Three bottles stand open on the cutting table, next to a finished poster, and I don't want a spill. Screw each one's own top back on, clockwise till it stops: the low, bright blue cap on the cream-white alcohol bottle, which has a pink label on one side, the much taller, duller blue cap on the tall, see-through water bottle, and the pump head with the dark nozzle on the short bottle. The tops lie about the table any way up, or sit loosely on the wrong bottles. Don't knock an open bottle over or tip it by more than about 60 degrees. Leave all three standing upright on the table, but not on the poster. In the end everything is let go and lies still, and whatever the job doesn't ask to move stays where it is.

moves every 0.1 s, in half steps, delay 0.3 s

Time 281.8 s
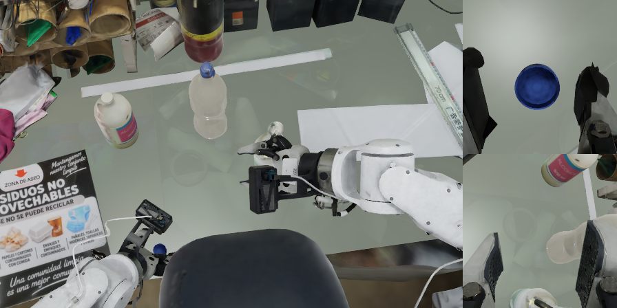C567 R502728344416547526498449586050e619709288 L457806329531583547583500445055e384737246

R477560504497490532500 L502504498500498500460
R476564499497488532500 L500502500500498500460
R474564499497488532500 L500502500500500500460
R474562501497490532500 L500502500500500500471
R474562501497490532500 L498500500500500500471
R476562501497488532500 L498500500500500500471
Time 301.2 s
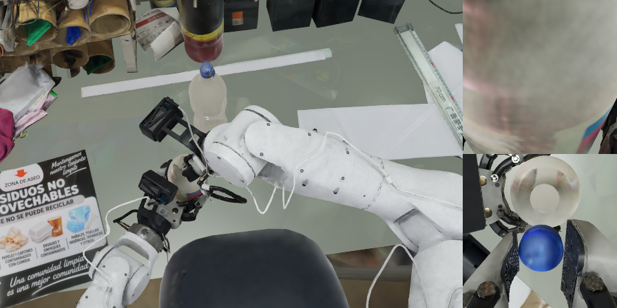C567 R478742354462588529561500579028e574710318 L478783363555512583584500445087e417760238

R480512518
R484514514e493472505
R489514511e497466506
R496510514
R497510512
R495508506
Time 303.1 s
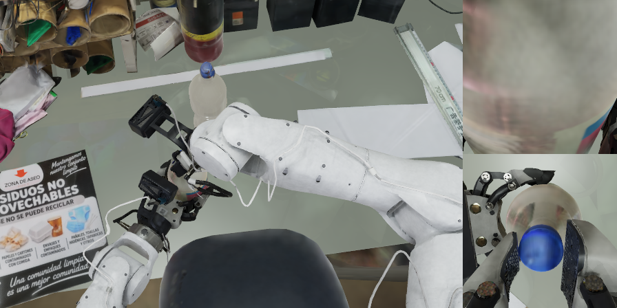C567 R473749359462588529561501579028e571704320 L478783363555512583584500445087e417760238

R500504498e502490500
R502500500
hold
hold
hold
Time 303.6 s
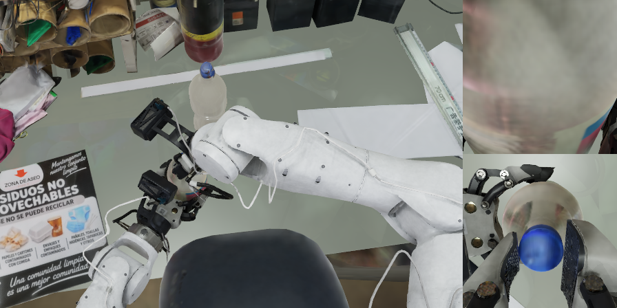C567 R473752358462588529561501579028e572704320 L477783364554512583584500445087e417760238

R500500500
R500502500
R500504500500500500524
R500502500500500500524
R500502500500500500520
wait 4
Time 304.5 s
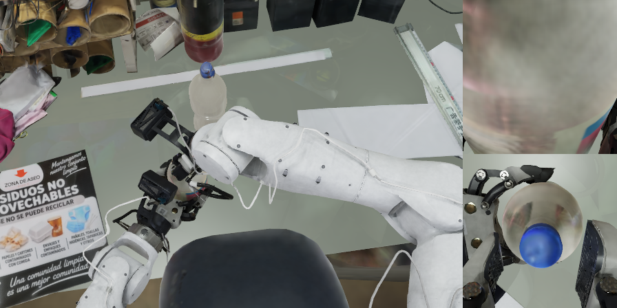C567 R473752358462588529561501579050e572703320 L478783364554512583584500445087e417760238

R507486495
R513470491
R513460489
R513458491
R507474493e510474499
R502488498e504480500
hold
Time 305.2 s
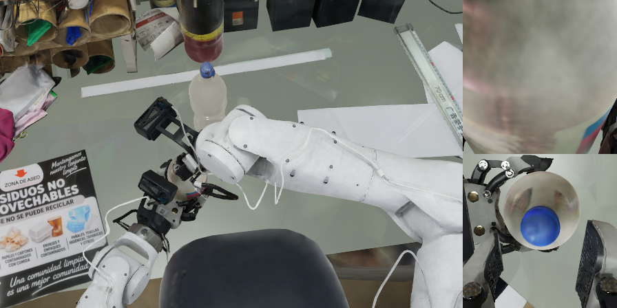C567 R475747357463588529561500579050e574702320 L478783364554512583584500445087e417760238

hold
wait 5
R502500498505492509500 L487498507506500515490
R506500499512486517500 L474496513511500527490
R512506497514484522500 L466494518515500532490
R513506495514482522500 L466494518517500532490
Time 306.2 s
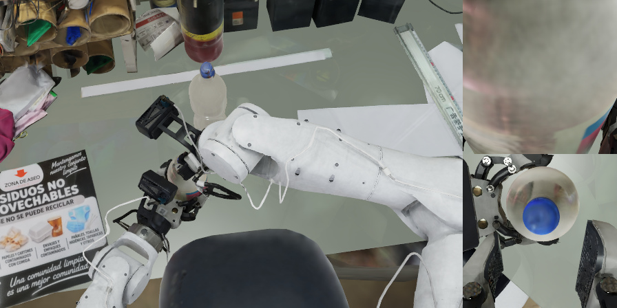C567 R476745356461587529560501580050e577699319 L477783364554512583583502445087e417760238

R511506495512482521500 L466492516517500532490
R511506495512482519500 L464492516517500532490
R508506497534456498500 L466486516517500532490
R506504499557432476500 L468484517517498532490
R504502500538458480500 L481490512510498519490
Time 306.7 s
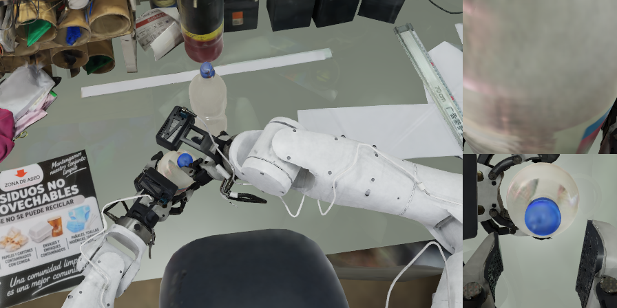C567 R478745355441574531547500588050e589705314 L469781368551515585578532447087e411757241

R504500502534464482500e500496500 L483492508508500517490
R500500500540454480500e500498500 L481490510508500521490
R498500500538454482500 L477488512510498519490
R502500500523474488500 L485490508507498513490
R504500502521480490500 L489494505505500511490
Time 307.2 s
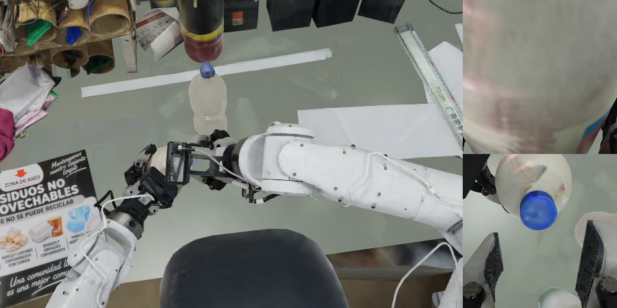C567 R480747355437572531503463593050e593704313 L463778371548517586569553451087e406755243

R502500502523474488500 L489492505505500511490
R500502500524472486500 L487492507505498511490
R502500502524474486500 L487492507505498511490
R500500502523474488500 L487492507507500511490
R500500502521476490500 L487494505505498511490
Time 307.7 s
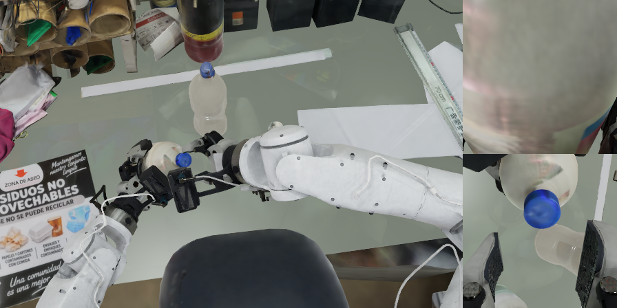C567 R481747355437571530473443578050e593702313 L460776372546517587563563455087e403753244

R500500502538456480500 L490498503503498506490
R502500502560432470500 L494498501
R502500502566424465500 L496500502
R504502500568422463500 L494502503
R504502500572418464500 L494500503
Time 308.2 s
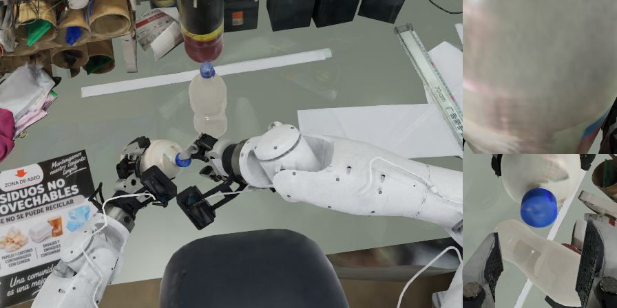C567 R481747356437571530443431545050e593699313 L459774373545517588558569457087e402753244

R504502500573416462500 L494500501
R506504501573420460500 L496500502
R506502503570424463500
R504502502539456478500
R504502502511488491500
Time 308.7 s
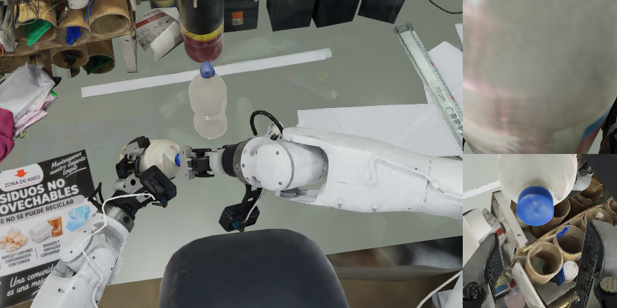C567 R482747358437572530425453454050e593687312 L459774373545517588558569457087e402752245

hold
hold
hold
hold
hold
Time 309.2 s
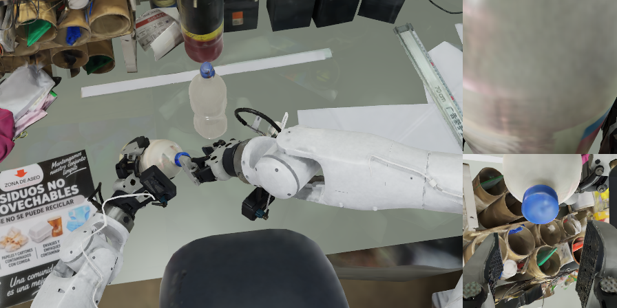C567 R482746359438573530436476427050e590679312 L458774373544517588558569457087e402752245

hold
R491510507
R483520510
R479530510498500500496
R479532510
R487522507
R489518505
R487518507
R487518507
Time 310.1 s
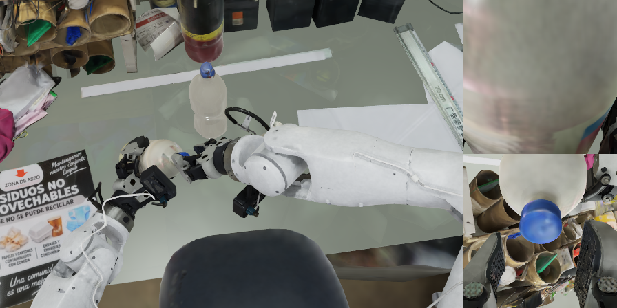C567 R478751361438573530437476426047e586681315 L458774373544517588558569458087e402752245

R492514503
R498506500500502500494
R500504498500500500494
R500504498500500500488
R500502498500500500488
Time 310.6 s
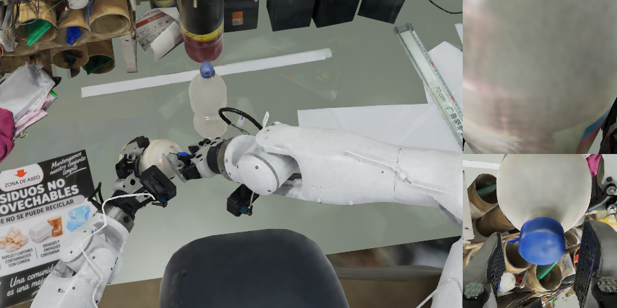C567 R475754363438573530436477427046e583683316 L458774373544517588558569458087e402752245

R500502498500500500488
R500502498500500500489
R500502500500500500492
R500502500500500500494
R500502500500500500494
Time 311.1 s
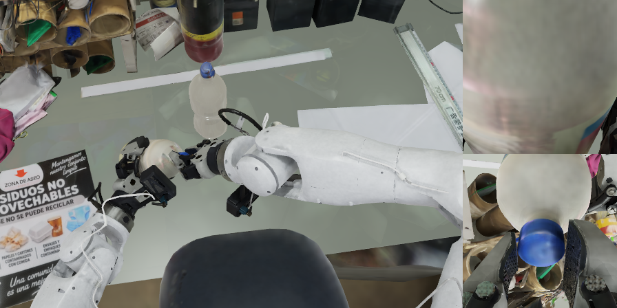C567 R475754363438572531436477426030e583683316 L458774373544517588558569458087e402752245

R498504502500500500504
R496506502
R496506502475528511500
R498504500451554525500
R498502500444564530500 L504496498
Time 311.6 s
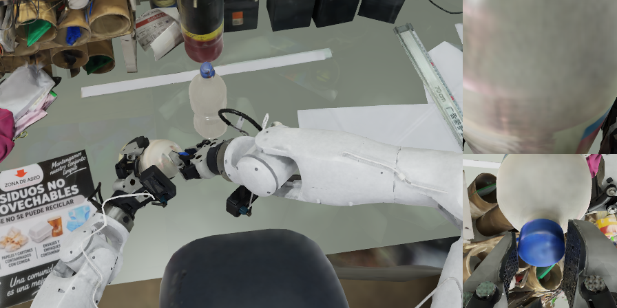C567 R475754363438572531436477426029e583684316 L458775374544517588558569458087e402752245

R498502498445564528500 L504496498
R498502498443564528500e512580497 L504496498
R496502498442564530500e509582495 L504498498
R496504498442566532500
R498504498442566530500 L504500498
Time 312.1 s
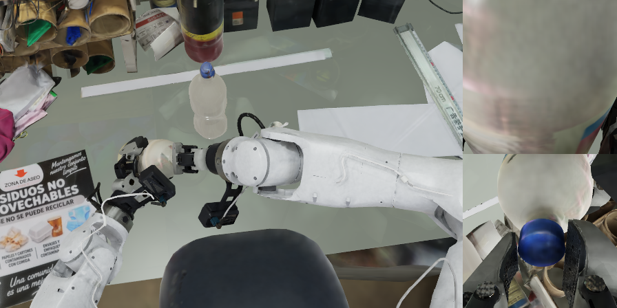C567 R475755362438572531421441481029e585695316 L458775374544517588558569458087e402752245

R498504498442564530500 L504500498
R496504498442564530500e495538493 L504500498
R496502498442564530500e492530495
R496500498443564528500
R496502500443564528500
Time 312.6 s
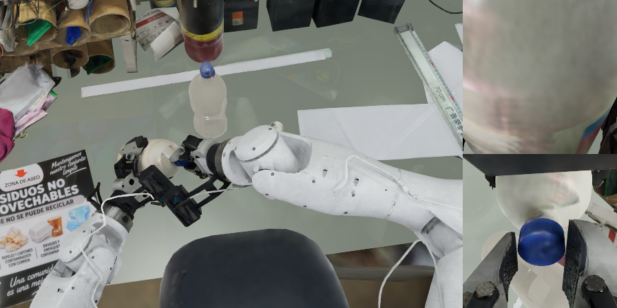C567 R475756360438572531451433556030e586712315 L458775374544517588558570458087e402752245

R494500499444564530500
R500492496468538519500
R507486493489510505500
R505488494
R500492498e500506498 L496506500
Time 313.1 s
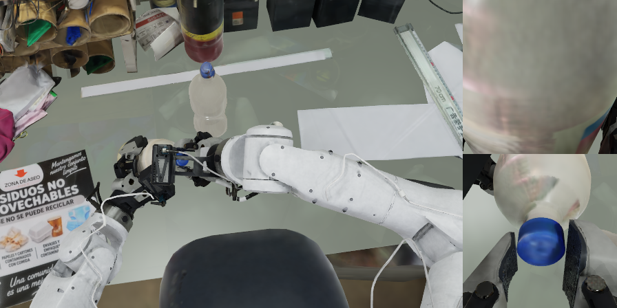C567 R474755359438572531508466594030e584719313 L458774374544517588558570458087e402752245

R498494500 L494506501
R498494500 L494506501
R498494500 L494506501
R498494500 L494506501
R498494500 L496504502
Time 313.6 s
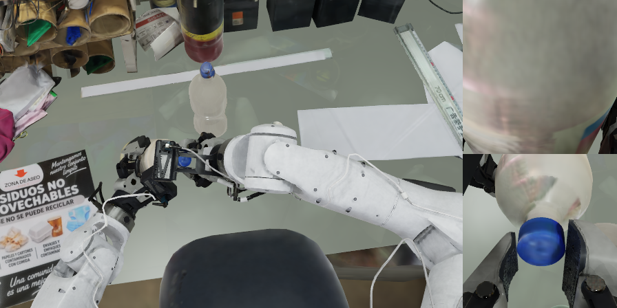C567 R475754358438572531510469594030e585720312 L459774373545516588558569458087e402752245

R498494500 L496504502
R498496500 L496504502
R498496500 L496506500
R498496500 L496506500
L496504500
L496504500
L496504500
L496504500
L496504500
R498498500502500502521 L496504500
R498498500500500502521 L496504500
R504506500500500498515
R508512503 L508490501
R504508502 L506490501
R504506502 L504492500
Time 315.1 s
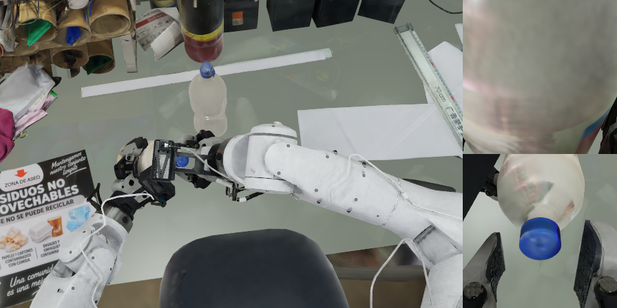C567 R474752358436571531510468594048e585720312 L457776373543518588558569457087e402752244

R502504502 L504494500
R519482492
R536460482
R542446480 L493506507494496485490
R540446480 L487514513489494471490
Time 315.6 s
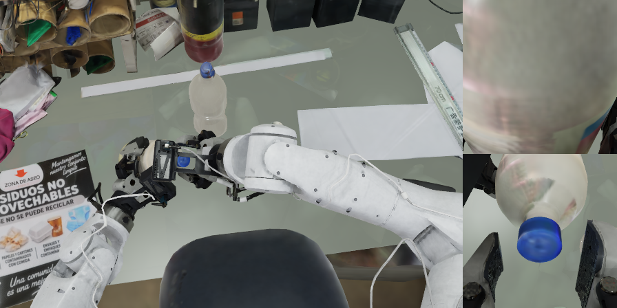C567 R475753358438572531510468594050e585720312 L458775373544517588558569457087e402753244

R525466489 L478522514486492464490
R506484497 L478528514484490466490
L478528514484490466490
L481526512484492464490
L479526512484492464490
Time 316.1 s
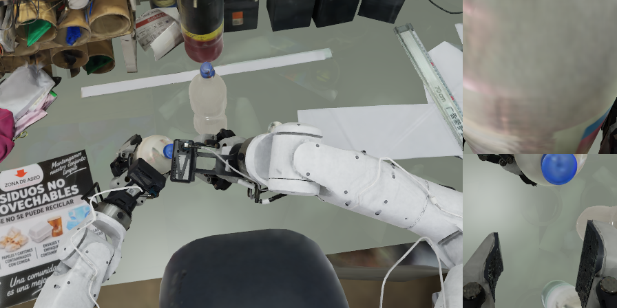C567 R483744354438572531510468594050e592716310 L456777376544514589572553456087e405754245

L481526512486492466490
L481526512486492466490
L480526514484492464490
L485526510489492475490
L491524507494496485490
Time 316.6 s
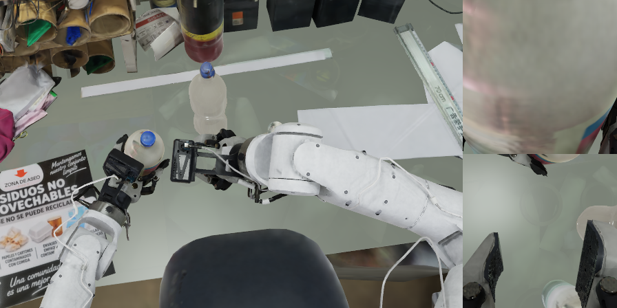C567 R483744354438572531510468594050e592716310 L452782379542513590588521457087e411757246

L496522504495498489490
L496516504497498492490
L498512502
L500512502
L500512500
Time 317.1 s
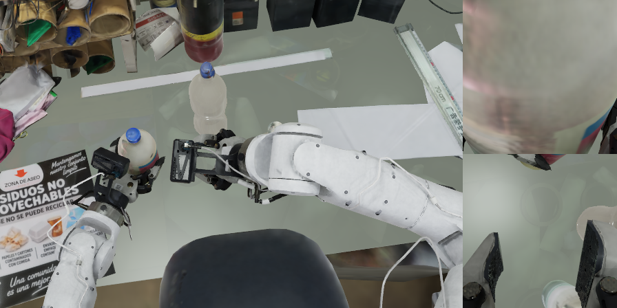C567 R483744354437572531510468594050e592716310 L450788381540512591592502460087e415758247

L504512498
L504514498
L504510498498502500530
L504508498498502500530
L504508496498500500526
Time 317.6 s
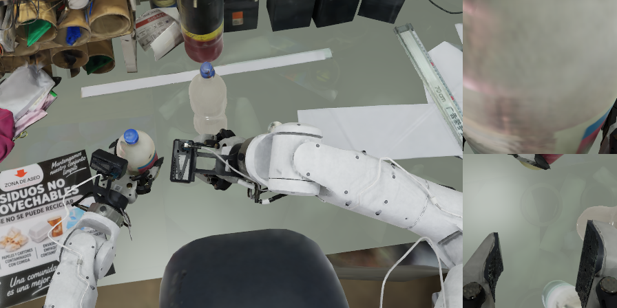C567 R483744354437572531510468594050e592716310 L449790381539512591592501461087e416758248

L502510496498500500508
L502510496
L503512494
L502510496
L502508496
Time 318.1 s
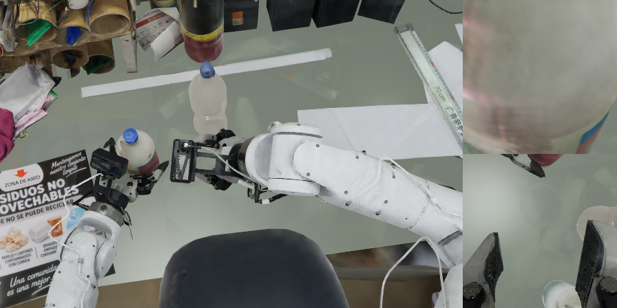C567 R483744354437572531510468594050e592716310 L449790382539511591592501461115e416758248

L502506498
L500502498
hold
hold
hold
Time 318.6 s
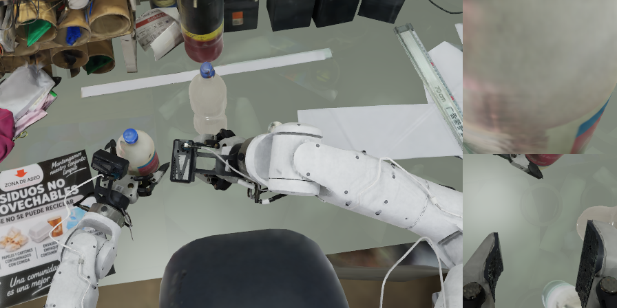C567 R483744354437572531510468594050e592716310 L450791381539512591592501460115e416758248

L492494481
L482490462
L475492451
L477492453
L482492460
L483494468
L488496481
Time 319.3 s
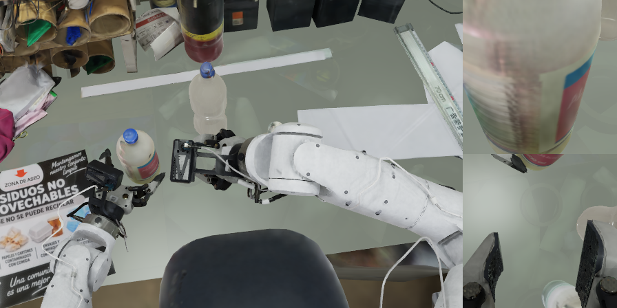C567 R483744354437572531510468594050e592716310 L447789374540512591592500460115e413758241

L488496485
L489494487
L489496487
L491496487
L491498489
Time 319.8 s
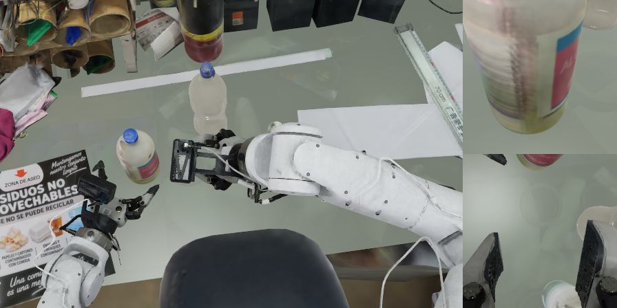C567 R483744354437572531510468594050e592716310 L445788367540512591592500460115e410757234

L491498489
L493496491
L493496493
L494498497
L496498500
